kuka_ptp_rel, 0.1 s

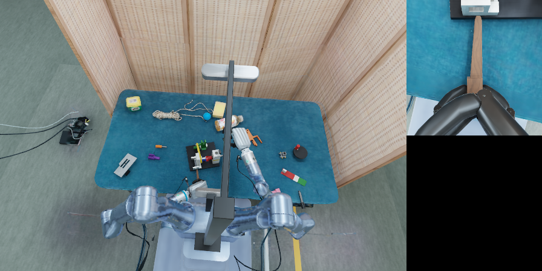R joints 0 -117 52 -108 -103 21 -27, 400 -41 273, 9 94 -34, 81 13 58, 20, tips -29 100 107, -51 116 132, -52 87 95, -55 85 65, -70 83 53. L joints 9 -108 -18 -89 -26 -28 240, 206 65 26, 26 3 -96, 25 -97 3, 19, tips 20 101 112, 44 113 136, 38 76 82, 48 74 63, 62 70 51. Camera -155 32 1297, 47 2 -88, 8 -100 2

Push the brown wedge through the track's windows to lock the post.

R: GRIP(25.5)
L: PTP_REL {A1 -0.18, A2 0.10, A3 -0.10, A4 -0.05, A5 -0.05, A6 -0.03, A7 -0.11}
L: GRIP(0.0)
